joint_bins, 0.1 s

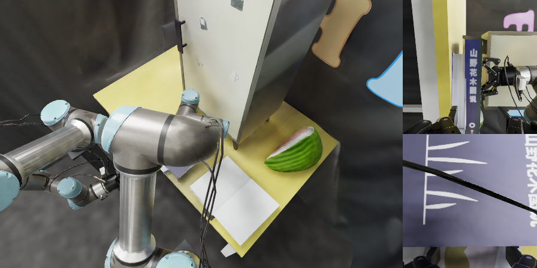R joints 123 -53 103 -134 -86 32, 398 59 43, -14 0 -99, -1 100 0, 88. L joints -59 -35 142 -108 -48 -90, 127 93 50, 98 -20 0, 0 0 100, 58. Camera 63 -415 1064, 35 38 -86, 73 -68 0

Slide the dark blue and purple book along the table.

130 126 132 126 128 130 255 128 128 128 128 128 128 167
